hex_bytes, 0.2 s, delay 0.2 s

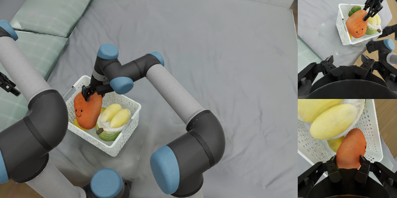R -251 942 581, -35 93 -13, -79 -36 -49, 64. L -557 835 551, 44 89 -13, 60 -40 -69, 85. Camera 1180, 0 86 52, 100 0 0

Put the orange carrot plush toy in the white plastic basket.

7F97FD800800800800B33800800800800800800004
